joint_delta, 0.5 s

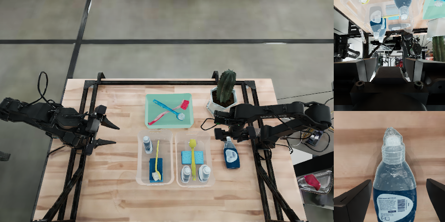R joints -13 75 38 -60 -12 75, 0 -299 59, -23 -6 -97, 2 -100 6, 56. L joints -16 40 50 -40 -8 -2, -49 212 294, -12 -87 -47, 99 -15 3, 49. Camera -297 13 1043, 42 0 -91, 0 -100 0

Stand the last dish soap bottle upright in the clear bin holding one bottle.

R456520476544486449501 L500500500500500500501
